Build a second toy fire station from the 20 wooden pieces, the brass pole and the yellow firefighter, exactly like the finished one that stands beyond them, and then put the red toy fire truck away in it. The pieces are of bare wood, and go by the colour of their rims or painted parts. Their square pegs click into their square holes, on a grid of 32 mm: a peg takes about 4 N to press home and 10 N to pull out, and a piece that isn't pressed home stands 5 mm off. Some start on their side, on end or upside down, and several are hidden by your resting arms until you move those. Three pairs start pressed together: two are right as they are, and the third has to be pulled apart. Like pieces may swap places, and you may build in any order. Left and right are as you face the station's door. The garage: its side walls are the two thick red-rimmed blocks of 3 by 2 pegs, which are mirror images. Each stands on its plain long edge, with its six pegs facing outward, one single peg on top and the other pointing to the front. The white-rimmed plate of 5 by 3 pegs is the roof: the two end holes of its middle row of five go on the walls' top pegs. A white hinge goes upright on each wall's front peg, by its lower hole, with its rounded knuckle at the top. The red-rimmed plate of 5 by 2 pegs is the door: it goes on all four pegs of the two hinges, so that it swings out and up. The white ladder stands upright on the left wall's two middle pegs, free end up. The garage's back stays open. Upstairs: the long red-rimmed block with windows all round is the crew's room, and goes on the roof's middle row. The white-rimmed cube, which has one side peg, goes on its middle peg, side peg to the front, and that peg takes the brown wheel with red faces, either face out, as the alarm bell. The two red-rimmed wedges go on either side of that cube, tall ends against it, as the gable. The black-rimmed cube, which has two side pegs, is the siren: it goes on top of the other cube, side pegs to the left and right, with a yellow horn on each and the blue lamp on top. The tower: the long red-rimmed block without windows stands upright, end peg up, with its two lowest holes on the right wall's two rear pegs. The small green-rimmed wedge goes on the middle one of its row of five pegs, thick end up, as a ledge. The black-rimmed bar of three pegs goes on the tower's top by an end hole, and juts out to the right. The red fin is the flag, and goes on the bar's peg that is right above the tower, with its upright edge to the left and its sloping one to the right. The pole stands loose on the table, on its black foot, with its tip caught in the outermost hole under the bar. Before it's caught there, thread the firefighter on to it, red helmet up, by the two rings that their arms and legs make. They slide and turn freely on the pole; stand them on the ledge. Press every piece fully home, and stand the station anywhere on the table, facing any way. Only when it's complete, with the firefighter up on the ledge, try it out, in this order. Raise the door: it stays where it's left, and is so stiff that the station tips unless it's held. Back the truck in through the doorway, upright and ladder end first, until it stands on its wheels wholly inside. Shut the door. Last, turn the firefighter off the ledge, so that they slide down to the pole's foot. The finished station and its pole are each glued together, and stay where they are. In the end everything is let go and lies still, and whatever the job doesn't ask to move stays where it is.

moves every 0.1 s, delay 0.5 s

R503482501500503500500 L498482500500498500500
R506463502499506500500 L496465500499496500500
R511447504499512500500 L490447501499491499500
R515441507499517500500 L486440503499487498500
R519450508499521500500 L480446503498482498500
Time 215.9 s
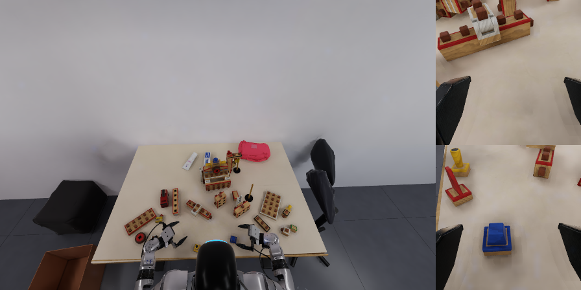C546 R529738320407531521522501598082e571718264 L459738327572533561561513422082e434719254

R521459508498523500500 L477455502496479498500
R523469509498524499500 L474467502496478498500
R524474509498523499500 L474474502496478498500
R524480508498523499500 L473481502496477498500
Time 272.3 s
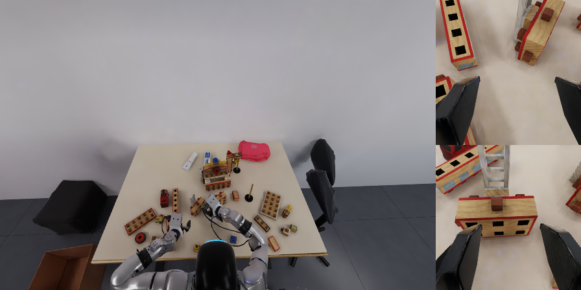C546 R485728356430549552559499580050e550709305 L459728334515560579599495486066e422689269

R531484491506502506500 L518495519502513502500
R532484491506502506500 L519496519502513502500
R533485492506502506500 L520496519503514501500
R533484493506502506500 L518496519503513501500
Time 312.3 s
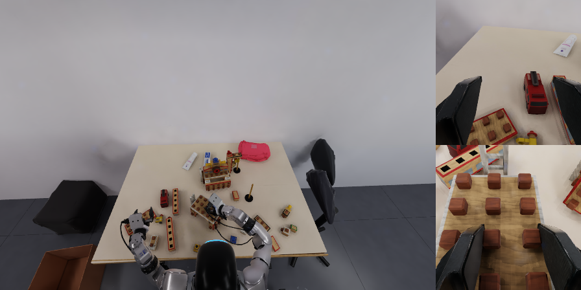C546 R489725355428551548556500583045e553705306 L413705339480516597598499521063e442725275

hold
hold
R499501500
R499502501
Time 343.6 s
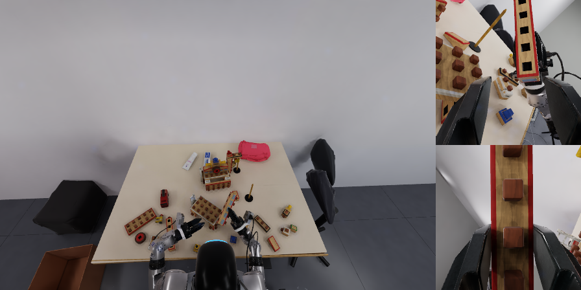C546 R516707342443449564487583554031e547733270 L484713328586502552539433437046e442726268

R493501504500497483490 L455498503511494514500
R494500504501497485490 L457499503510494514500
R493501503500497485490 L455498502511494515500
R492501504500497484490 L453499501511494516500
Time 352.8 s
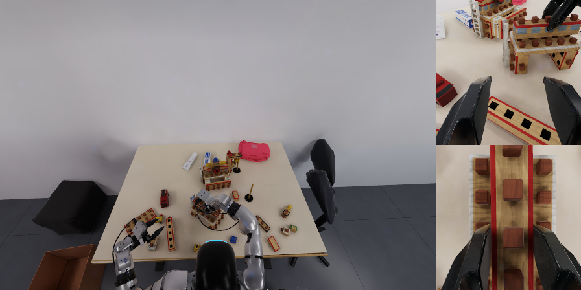C546 R487723350458587526555501583031e536681313 L436712325567524571573500431046e428709254

R503498507502503501490
R503499507501503501490
R503499507
R503497507502503500490
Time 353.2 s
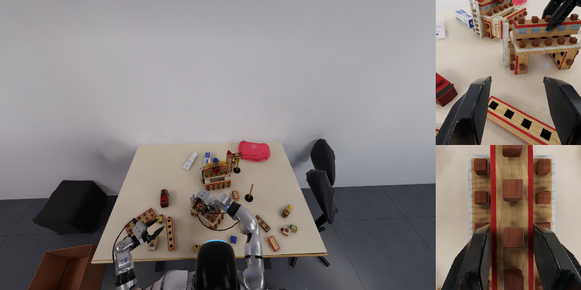C546 R487723350459587527556501583031e535681313 L436712325567524571573500431046e428709254

R503496507502503500490
R503495507502502500490
R503495506502502501490
R503495507502503500490
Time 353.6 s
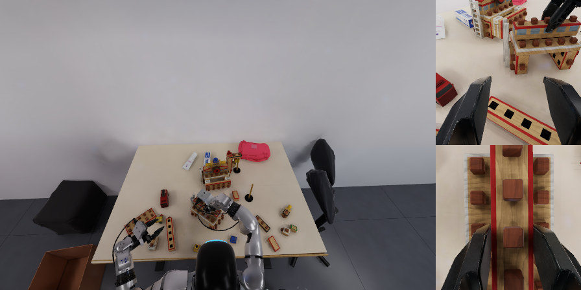C546 R488724350459587527556500583031e536682313 L436712325567524571573500431046e428709254

R503495507502503500490
R503496507502503500490
R502495506502503501490
R502495506502503501490
R503495507502503501490
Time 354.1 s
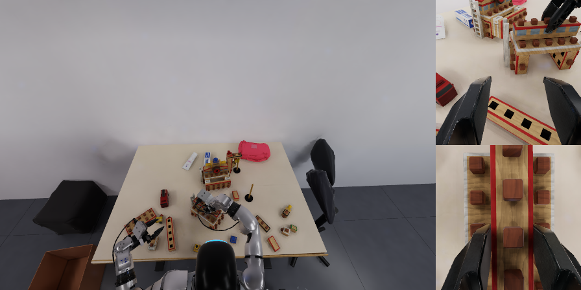C546 R488725350459587527556500583031e536682313 L436712325567524571573500431046e428709254

R503495507501503501490
R503495507501503501490
R503495507502503500490
R503495507502502500490
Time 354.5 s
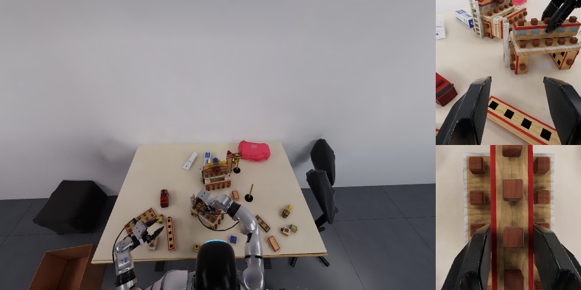C546 R488725350460587527556500583031e536682313 L436712325567524571573500431046e428709254

R503495507502502500490
R503496507502503500514
R503495507502503500512
R503495507502503500510
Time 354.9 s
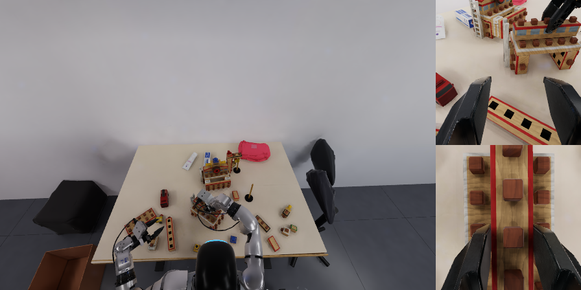C546 R488725350459587527556501583031e536682313 L436712325567524571573500431046e428709254

R502495507502503501500
R502494507502503501500
R502494507502503501500
R503492506502503501500
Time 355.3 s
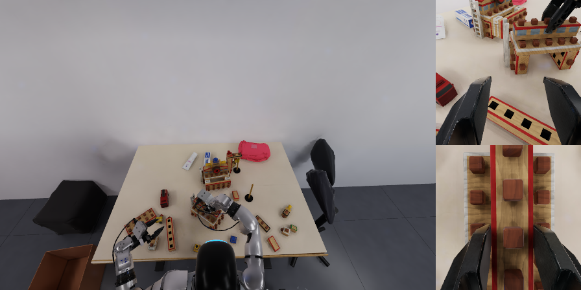C546 R488725350459587527556501583032e536682313 L436712325567524571573500431046e428709254

R503490506502502501500
R504487504502502502500
R505485505502503502500
R505483503502503502500
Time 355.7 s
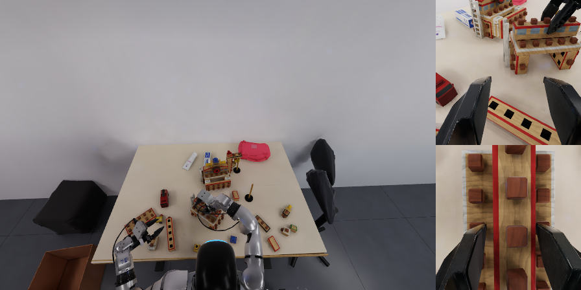C546 R488725350460588527556500583042e536682313 L436712325567524571573500431046e428709254

R505482502502502501500
R503470502502502502475
R500459502502501502475
R499471503501502502486e497477496
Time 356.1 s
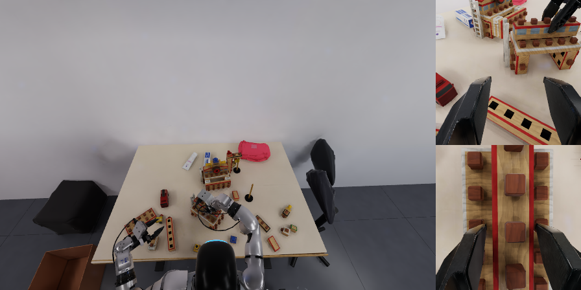C546 R489725350461588527556500583042e536682313 L436712325567524571573500431046e428709254

R501491504e500489498
R500503505500502502500
R500503506501502502500
R500502507502502502500
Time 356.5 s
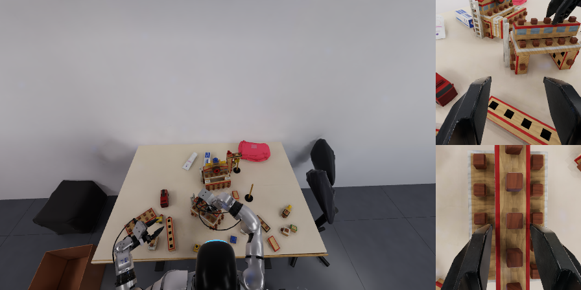C546 R490718349460588527555499583026e537679313 L436712325567524571573500431046e428709254

R500502507502502502500
R500500507502502502500
R501497508503503501500
R501497508503503501500
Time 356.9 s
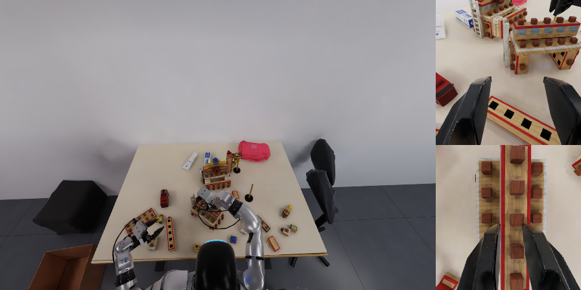C546 R489715348460588526555500584018e536675312 L436712325567524571573500431046e428709254

R501496508502503502500
R501496508502503502500
R501497507502503502500
R501496508502503501500
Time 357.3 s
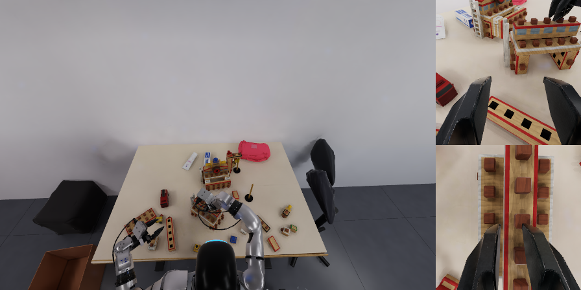C546 R489718347459588524554502584018e537676313 L436712325567524571573500431046e428709254

R501496507502503501500
R501497507502503501500
R501496507502502501500
R502496507502503501500
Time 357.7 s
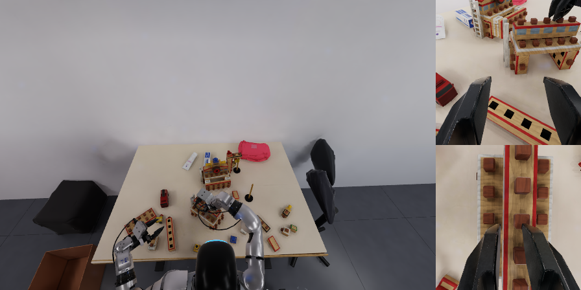C546 R489718348459588525554501584018e537676313 L436712325567524571573500431046e428709254

R502497507502503501500
R501496507502503501500
R501496507502503501500
R501501509502503502500
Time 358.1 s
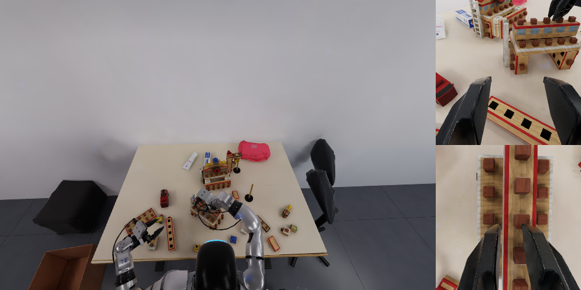C546 R488718348459588525554501584018e537677313 L436712325567524571573500431046e428709254

R501506511502503502500
R501508511502503502500
R503510510502503500500
R506515506500503498500
R509519503498503496500
R512522500496503495500
R514527498494503493500
R515530497494503492500
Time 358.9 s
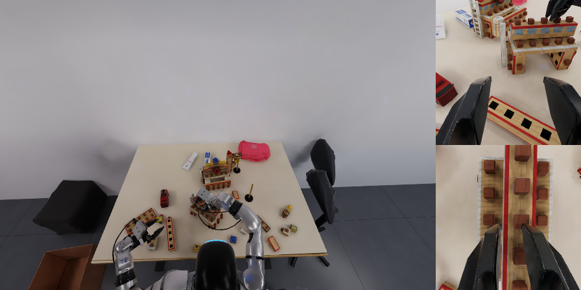C546 R487718349457586526554502584018e537677313 L436712325567524571573500431046e428709254

R517535496493503490500
R519539494492503489500
R521544493491503488500
R522549491490504487500
